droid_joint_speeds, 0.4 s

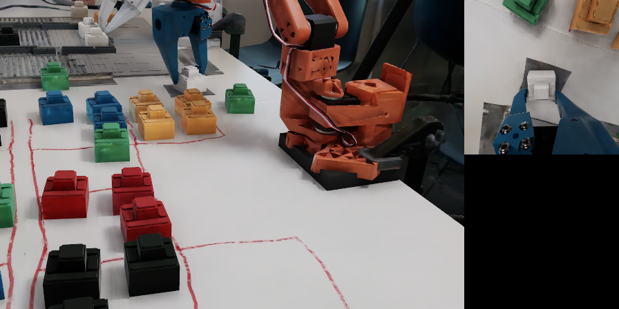R joints 74 42 -31 80 -87, 254 63 21, 3 -1 -100, -29 96 -2, 30. Camera -394 266 228, 83 -36 -43, -37 -93 6

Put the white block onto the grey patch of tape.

[0.00, -0.08, 0.15, -0.11, 0.00, 0.62]
